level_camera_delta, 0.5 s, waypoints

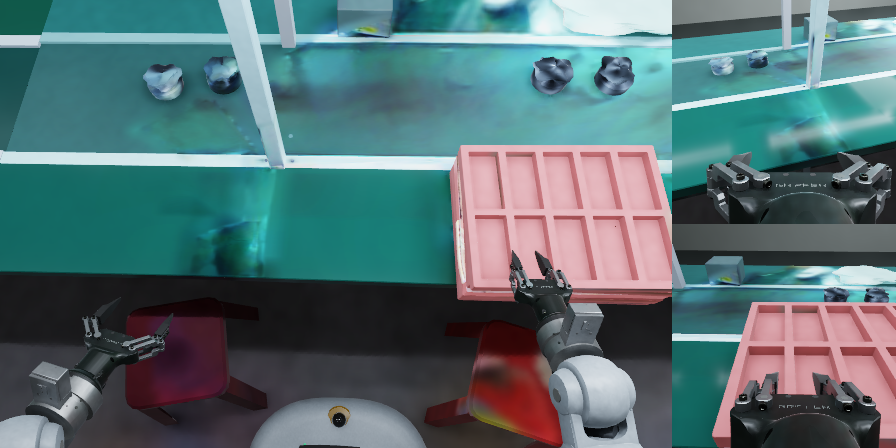R 339 852 272, 2 53 85, 100 0 -2, 41. L -361 843 177, 22 56 80, 96 2 -27, 102. Camera 1024, -2 93 37, 100 2 0

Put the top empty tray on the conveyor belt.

R493540499500500500499
